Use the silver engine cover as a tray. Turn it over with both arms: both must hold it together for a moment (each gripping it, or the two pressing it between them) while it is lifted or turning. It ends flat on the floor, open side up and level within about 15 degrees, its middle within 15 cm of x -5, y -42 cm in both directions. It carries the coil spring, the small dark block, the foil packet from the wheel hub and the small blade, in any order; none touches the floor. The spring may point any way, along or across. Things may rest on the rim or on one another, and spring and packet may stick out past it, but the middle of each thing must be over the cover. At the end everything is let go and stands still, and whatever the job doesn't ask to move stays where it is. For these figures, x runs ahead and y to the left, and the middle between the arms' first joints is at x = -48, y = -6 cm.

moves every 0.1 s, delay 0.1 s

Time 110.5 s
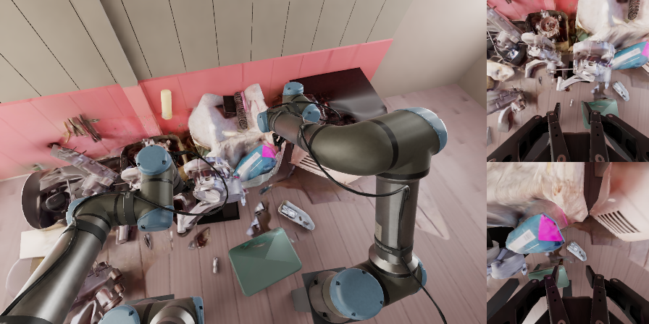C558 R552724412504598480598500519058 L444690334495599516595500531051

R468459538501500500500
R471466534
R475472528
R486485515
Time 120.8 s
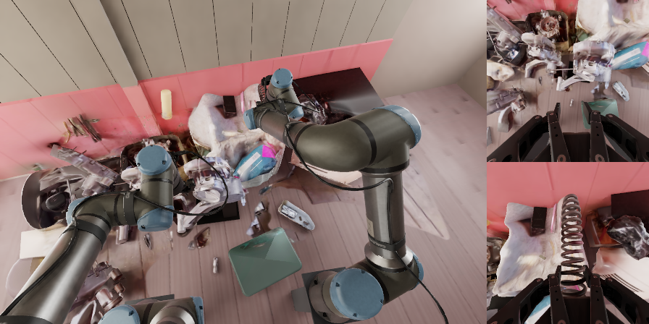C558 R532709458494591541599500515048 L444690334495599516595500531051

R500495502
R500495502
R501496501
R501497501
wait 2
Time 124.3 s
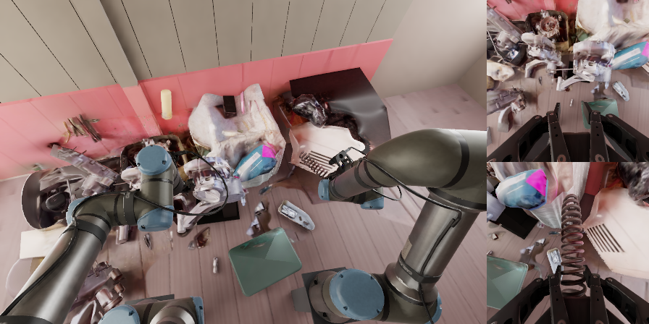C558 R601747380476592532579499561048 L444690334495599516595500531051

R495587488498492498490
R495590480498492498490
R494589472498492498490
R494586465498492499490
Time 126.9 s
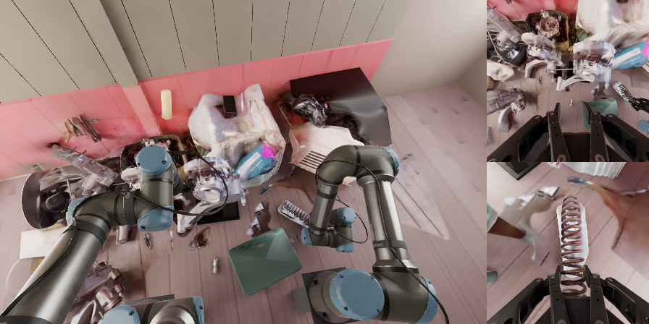C558 R598822351475594521563499578048 L444690334495599516595500531051

R503509497
R503506498
R502506499
R502506499
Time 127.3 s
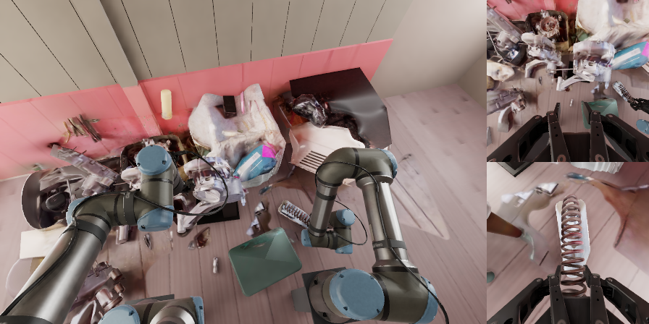C558 R598825350475594521564499577048 L444690334495599516595500531051

R502507499
R502506499500501500490
R502506499
R502506498
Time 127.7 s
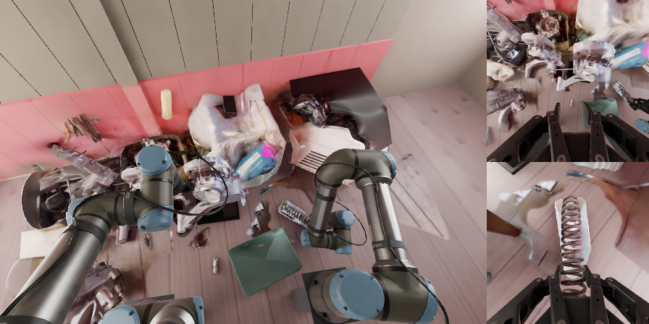C558 R598827350475594521564499577048 L444690334495599516595500531051

R502505499
R502504500
R502504500
R502504499
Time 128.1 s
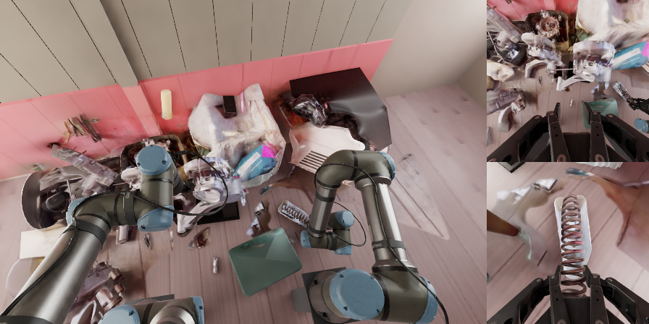C558 R598828350475594522564499577048 L444690334495599516595500531051

R501504499
R501504499
R501504499
R501503499
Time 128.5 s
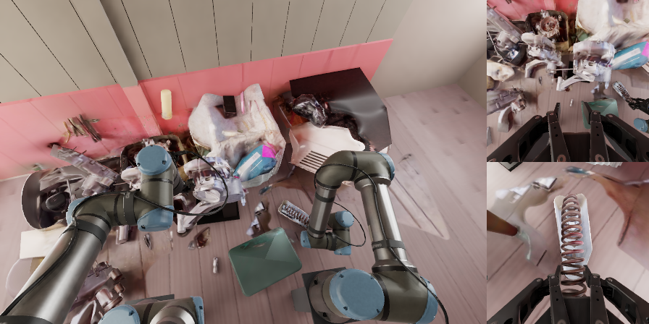C558 R598830350475594522564499577048 L444690334495599516595500531051

R501503500
R501503500
R501504500
R501503499
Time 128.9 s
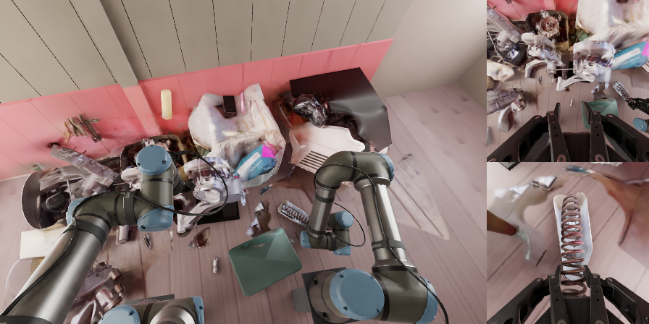C558 R598831350475594522564499577048 L444690334495599516595500531051

R501503499
R501503499
R501503500
R501502500
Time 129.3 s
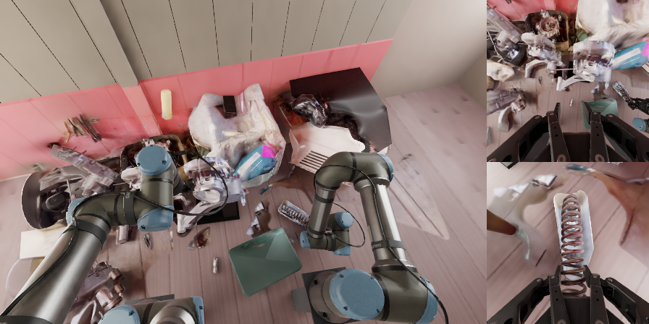C558 R598832350475594522564499577048 L444690334495599516595500531051

hold
hold
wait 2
R501500500500501500514
R501500500500501500511
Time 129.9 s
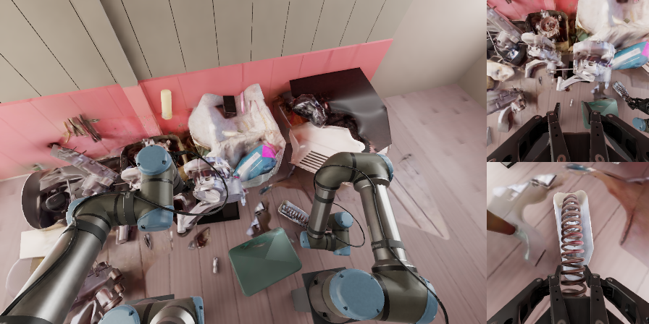C558 R599832350475594522564499576048 L444690334495599516595500531051

R501500500500501500511
R500500499500500500508
hold
hold
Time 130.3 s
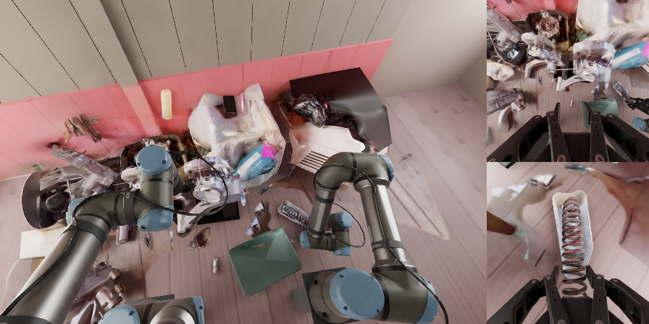C558 R599832350475594522565499576059 L444690334495599516595500531051

hold
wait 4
R500493500
R500485501
R500471502
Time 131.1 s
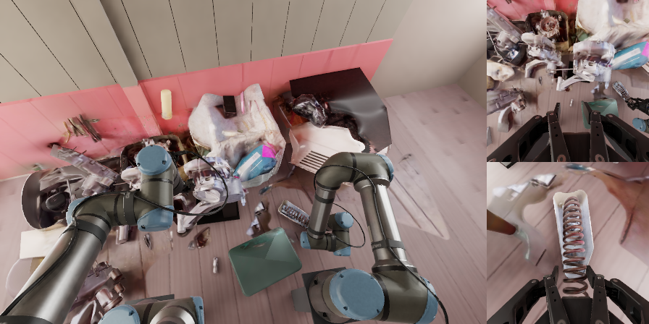C558 R599831349475595522565500576059 L444690334495599516595500531051

R501463503
R503452506499500498500
R505447511497500496500
R507441516495500494500
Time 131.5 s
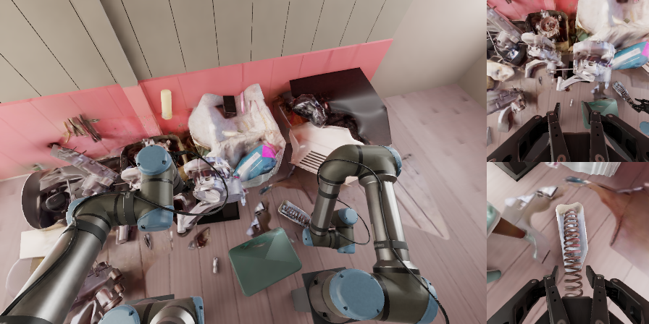C558 R599817350477595521565500576059 L444690334495599516595500531051

R508440518493500493500
R508446517494500493500
R507454515495500494500
R503475508497500496500
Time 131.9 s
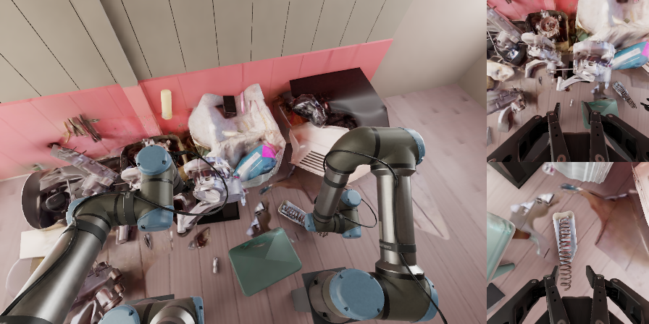C558 R602797355485598513565500576059 L444690334495599516595500531051

R501488505
hold
hold
hold
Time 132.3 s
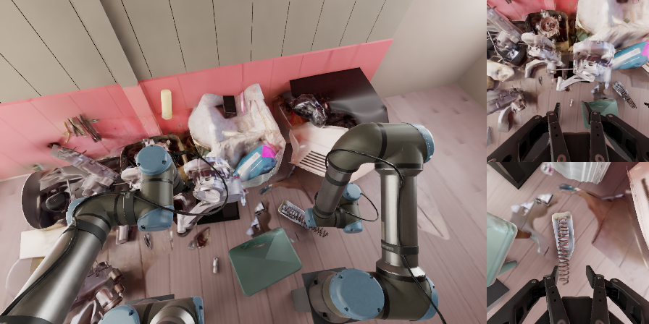C558 R603793357487599511565500576059 L444690334495599516595500531051

hold
hold
hold
hold
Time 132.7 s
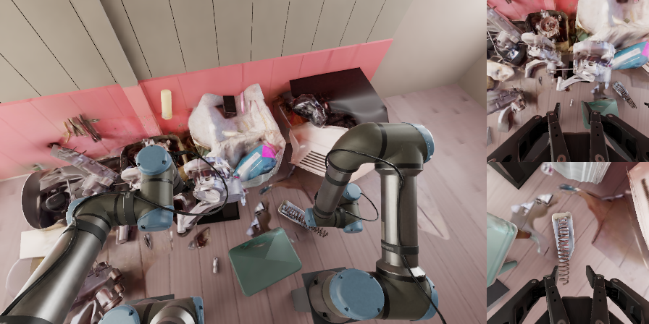C558 R603793357487599511565500576059 L444690334495599516595500531051

hold
hold
hold
hold
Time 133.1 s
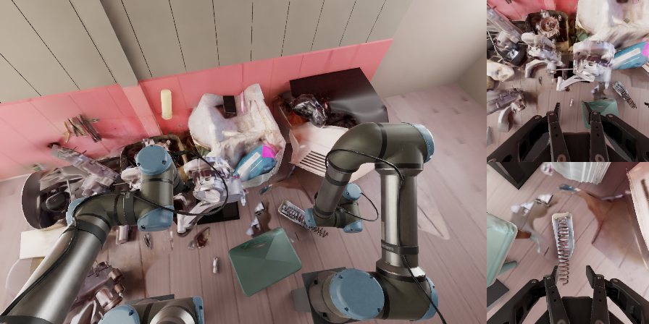C558 R603793357487599511565500576059 L444690334495599516595500531051

hold
hold
hold
hold
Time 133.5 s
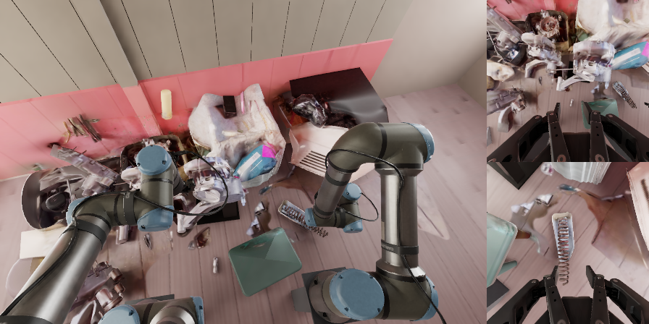C558 R603793357487599511565500576059 L444690334495599516595500531051

done
